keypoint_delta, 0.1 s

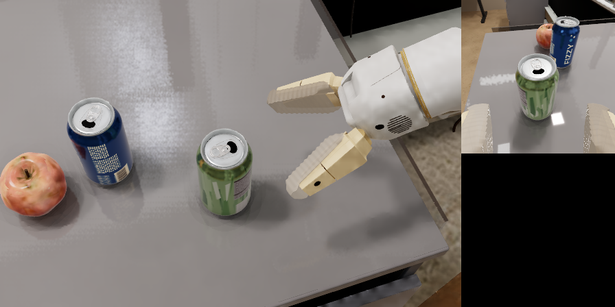R 59 564 354, -86 50 -13, -15 0 99, 104. Camera 675, 0 85 52, 100 0 0

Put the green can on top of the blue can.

R500500500500500495499500504
